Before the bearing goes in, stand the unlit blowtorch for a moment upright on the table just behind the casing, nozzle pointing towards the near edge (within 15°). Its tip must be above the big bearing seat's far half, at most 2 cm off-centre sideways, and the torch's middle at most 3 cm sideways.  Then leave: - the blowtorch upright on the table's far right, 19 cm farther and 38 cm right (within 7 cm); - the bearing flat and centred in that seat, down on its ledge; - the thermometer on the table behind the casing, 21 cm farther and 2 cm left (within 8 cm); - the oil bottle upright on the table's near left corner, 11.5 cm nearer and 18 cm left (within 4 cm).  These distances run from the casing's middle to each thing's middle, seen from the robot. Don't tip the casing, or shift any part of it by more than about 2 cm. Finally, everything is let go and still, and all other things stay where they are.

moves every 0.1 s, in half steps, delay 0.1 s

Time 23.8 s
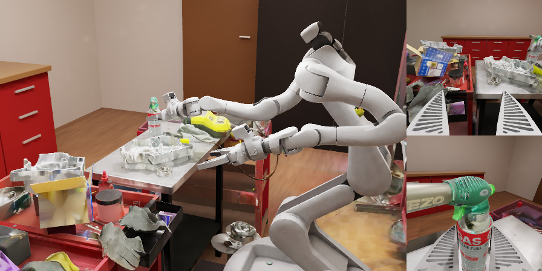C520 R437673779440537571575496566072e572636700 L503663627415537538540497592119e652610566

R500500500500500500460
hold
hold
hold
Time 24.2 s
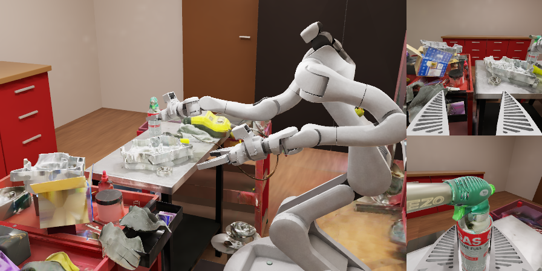C520 R437673779440537571575496566072e571636701 L503663627415537538540497592119e652610566

hold
R496468501500498500490
R494434502500494500490
R477412486501484504490
R461408468501474504490
R456440449503470501490
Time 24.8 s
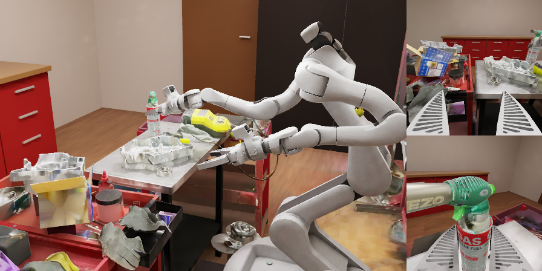C520 R434662775433538564568496573072e572637703 L503663627415537538540497592119e652610566

R453466441503470503490
R459486445503474501490e506510532
R461486447503474501490e505508535
R459482447503472503490
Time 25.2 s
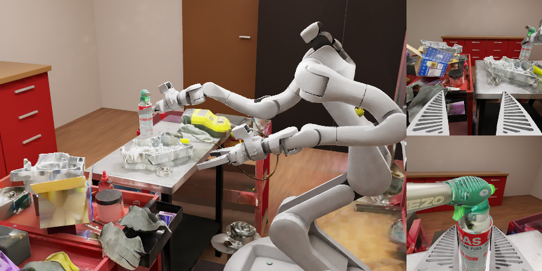C520 R427660765423538551554496584072e572638707 L503663627415537538540497592119e652610566

R464482452503476503490
R463484446503474501490
R460486438501470502490
R469486450501474502490
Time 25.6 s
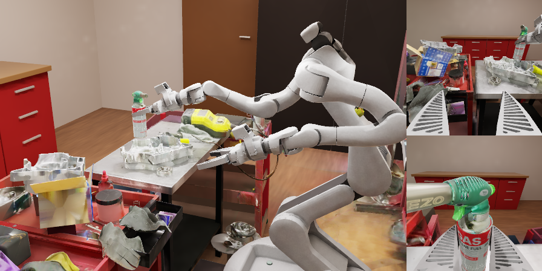C520 R419659752413538533534496594072e573639712 L503663627415537538540497592119e652610566

R472486451503474503490
R467488440503468503490
R472486453501476502490
R473480459501478504490
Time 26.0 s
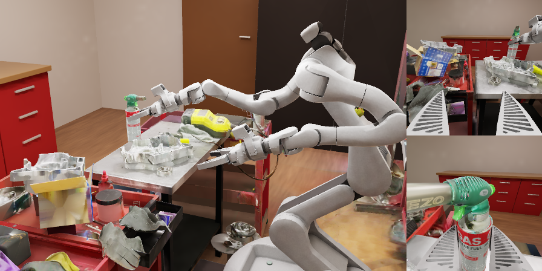C520 R415660743409538518518496598072e572638717 L503663627415537538540497592119e652610566

R466482438501470504490
R471484449501474504490
R470480458501476504490
R465482441501470504490
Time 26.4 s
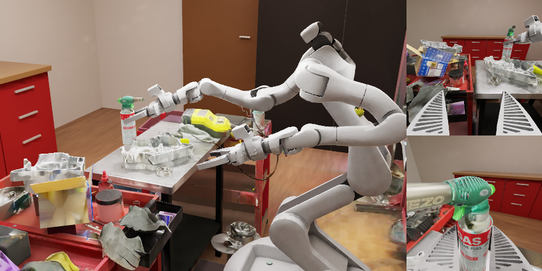C520 R410660732407538500498497600072e569634722 L503663627415537538540497592119e652610566

R472480451501476504490
R471484455502476506490
R466496443501470504490
R472494457503478503490
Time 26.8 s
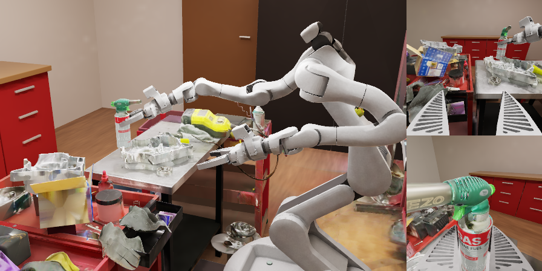C520 R406663720410538481478497598072e565629723 L503663627415537538540497592119e652610566

R480500482504490505490
R488518487502494506490
R494530490
R492518490
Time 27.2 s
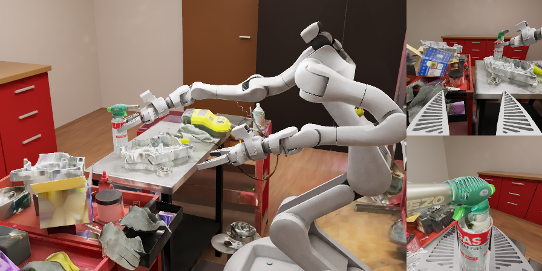C520 R404668719410537477474497597072e562624722 L503663627415537538540497592119e652610566

R492510490
R494506490
R494502491
R494500491
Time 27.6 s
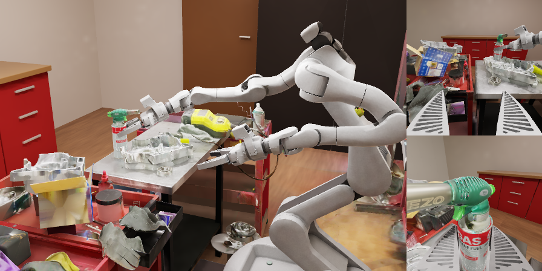C520 R404672719410537477474497597072e561623720 L503663627415537538540497592119e652610566

R493496492
R494496491
R497500493
R497504493e491486489
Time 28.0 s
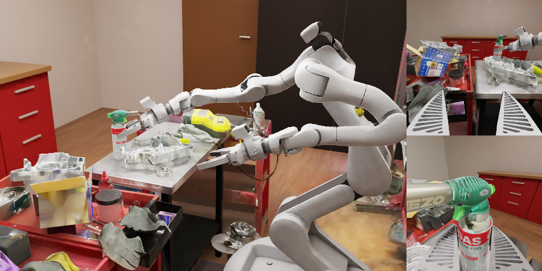C520 R403673718410536477474497597072e560623719 L503663627415537538540497592119e652610566

R497504493e489486489
R500504494
R500504496
R501504497
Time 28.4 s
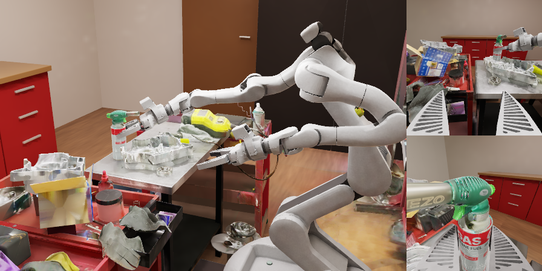C520 R403673718409536477474496596072e559622718 L503663627415537538540497592119e652610566

R501502497
R501502497
R501504497
R501504497
hold
R501502497502498499522
R501502497502498499522
R501502497502498499521
hold
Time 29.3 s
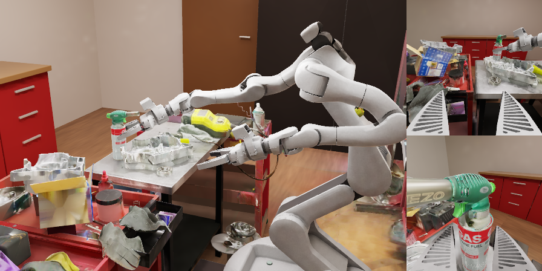C520 R403674717410536476473496596092e559621718 L503663627415537538540497592119e652610566

R497496499
hold
R497496499
R499496498
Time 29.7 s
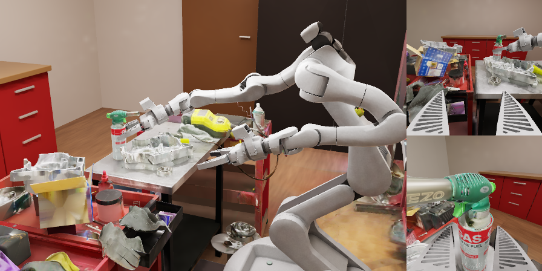C520 R403673718410536476473495596092e559621718 L503663627415537538540497592119e652610566

hold
hold
R504510505
R501508504
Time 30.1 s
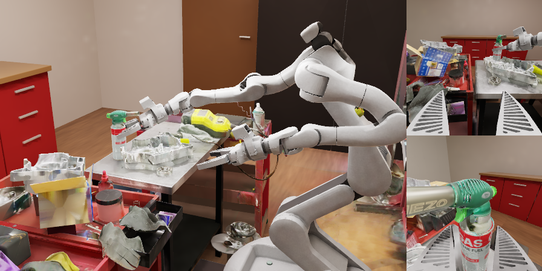C520 R402672717410536476472495596092e559621718 L503663627415537538540497592119e652610566

R501506504
hold
R497492497
R499496498
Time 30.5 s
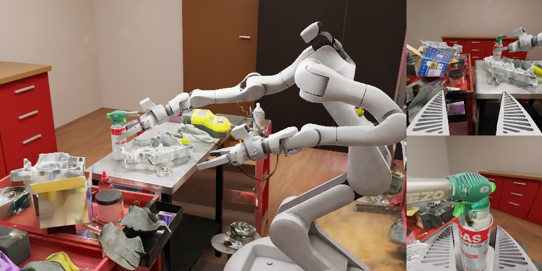C520 R403674718410537476473495596092e559621718 L503663627415537538540497592119e652610566

R499496498
hold
R501506502
R501504502
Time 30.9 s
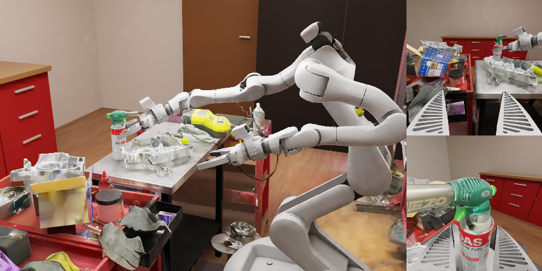C520 R403674718410537476473495596092e559621718 L503663627415537538540497592119e652610566

hold
R497494499
R500498500
hold
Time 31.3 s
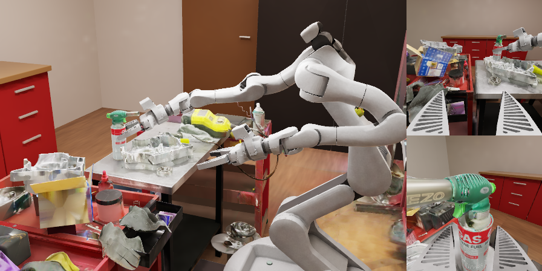C520 R403673717410536476472495596092e559621718 L503663627415537538540497592119e652610566

hold
R503510503
R503508503
R501506502
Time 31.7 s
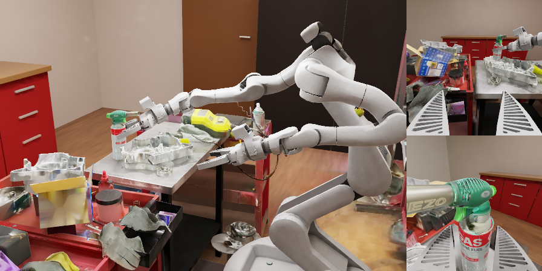C520 R403673717410536476472495596092e559621718 L503663627415537538540497592119e652610566

hold
R497494499
R497488497
R497494499498500501460
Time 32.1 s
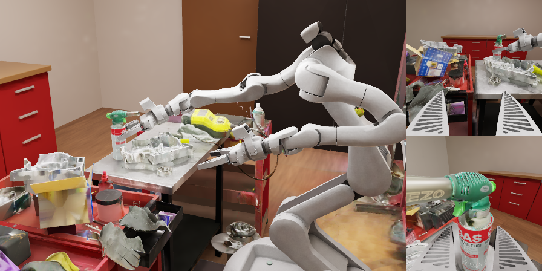C520 R402672717410536476472495596092e559621718 L503663627415537538540497592119e652610566

R501504502499502498460
R500498500500500500460
R499496498498500501460
R501500502498500501460
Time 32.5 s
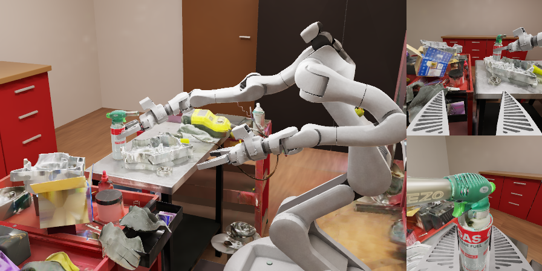C520 R403674717410537476473495596071e559621718 L503663627415537538540497592119e652610566

R498496501498500501460
hold
hold
hold
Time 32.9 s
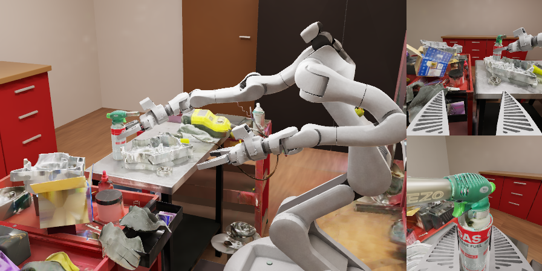C520 R403674718410537476473496596071e559621718 L503663627415537538540497592119e652610566

hold
R500468506500504500490
R502436516500510500490
R513446542500514500490
R523476562502514499490
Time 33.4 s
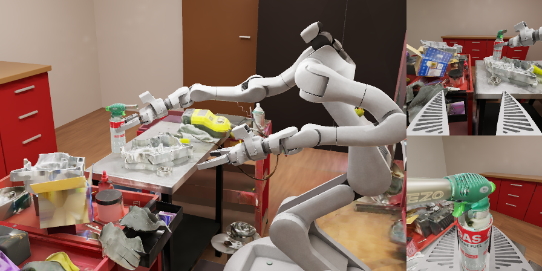C520 R402664719409536480477496597071e561624720 L503663627415537538540497592119e652610566

R526488569501514497490
R527496571501514497490
R525502574502514499490
R529508577500514500490
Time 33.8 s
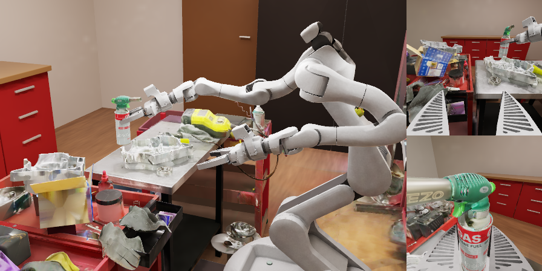C520 R407660734407536490487495599071e566630725 L503663627415537538540497592119e652610566

R520508550499510498490
R520508550501510497490
R522504560502510499490
R527504578502514499490
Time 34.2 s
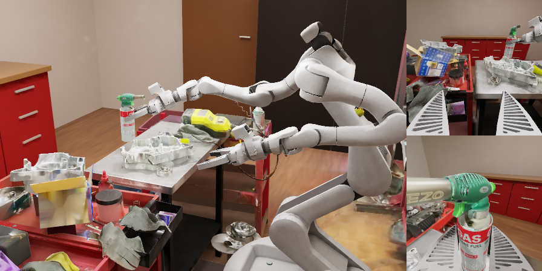C520 R410660743407536495493496600071e569632728 L503663627415537538540497592119e652610566

R520508550499510498490
R519506548499508498490
R524504559500510500490
R527504578502514499490e516512507
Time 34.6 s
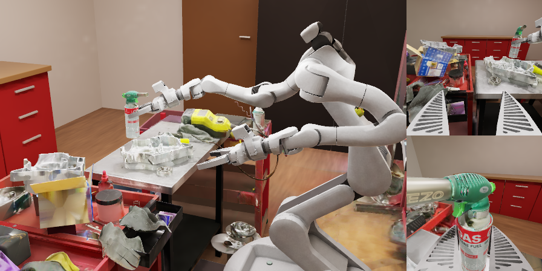C520 R414659754407536501500496600071e572634730 L503663627415537538540497592119e652610566

R519508548501510497490e508508499
R520508544501508497490
R524504555502510499490
R531506578502514499490
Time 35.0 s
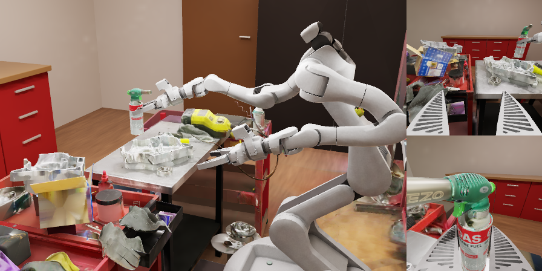C520 R418659765407536508507496600071e574635732 L503663627415537538540497592119e652610566

R522508549502508499490
R521508547499508498490
R525504561500510500490
R531504576502512499490
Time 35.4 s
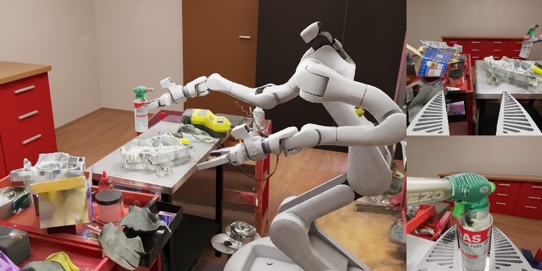C520 R423659778408536515515496599071e576636734 L503663627415537538540497592119e652610566

R521506547502508499490
R521504547502508499490
R526506560499510498490
R533506577499512498490
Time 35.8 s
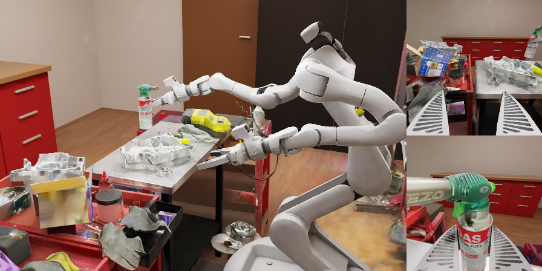C520 R427659789409536521521496598071e578637736 L503663627415537538540497592119e652610566

R522508549502508499490
R524512549502508499490
R527508562502510499490
R531504578502512499490
